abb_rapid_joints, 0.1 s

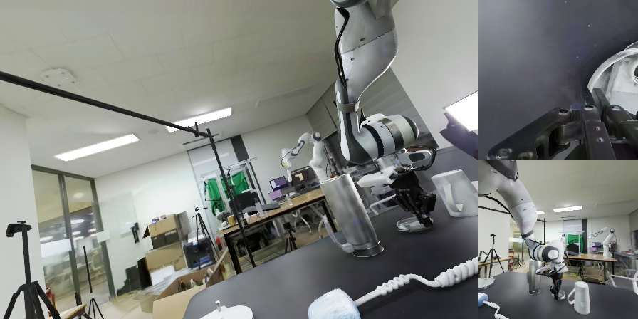R joints 10 48 -15 -103 23 148 69, 634 -56 26, 0 0 -100, 100 2 0, 7. Camera 21 411 263, 98 -3 21, 5 -94 -34
MoveAbsJ [10.2,48.4,-15.0,-103.1,22.5,147.9,68.8], vmax, fine, tool0;
g_MoveTo 7.1;

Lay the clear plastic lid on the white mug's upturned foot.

MoveAbsJ [11.8,43.1,-17.1,-105.5,21.4,144.8,69.5], vmax, fine, tool0;
g_MoveTo 0.1;
